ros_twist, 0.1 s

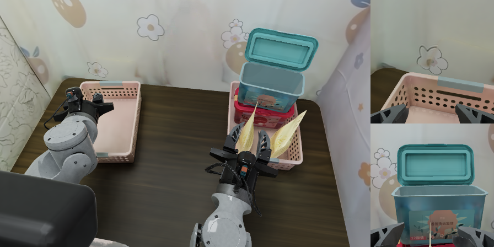R 375 -220 208, 98 -19 2, -19 -98 -4, 44. L 438 239 169, 84 37 -40, 41 -91 0, 37. Camera 47 -128 703, 54 11 -83, 18 -98 -2

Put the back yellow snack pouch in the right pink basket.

finished: true
